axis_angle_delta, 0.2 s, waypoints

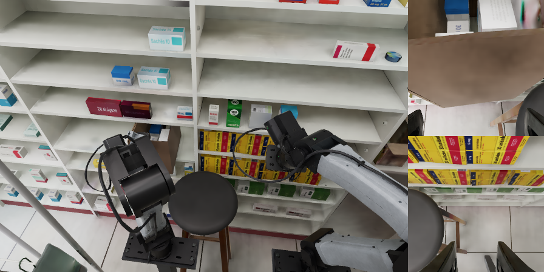R 235 -107 270, 57 0 -82, 0 -100 1, 33. L 286 332 147, 76 -2 -65, -3 -100 1, 82. Camera -265 55 886, 68 8 -73, 12 -99 0

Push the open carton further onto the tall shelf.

right position: -0.4 -0.3 -0.1; rotation: -0.32 0.47 0.82 0.4; gripper: 3.4
left position: 0.0 0.0 0.0
